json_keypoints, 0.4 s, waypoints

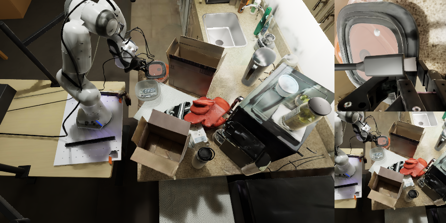R 300 386 62, 54 0 -84, -84 0 -54, 24. Camera 390 -531 1128, 4 45 -89, 100 -9 0
{"arm": {"points": [234.6, 386.3, 162.7, 318.4, 386.2, 74.0, 281.5, 386.3, 50.1]}}

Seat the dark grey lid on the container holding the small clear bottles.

{"arm": {"points": [219.3, 386.9, 210.9, 304.0, 385.3, 125.2, 288.6, 385.6, 112.4]}}
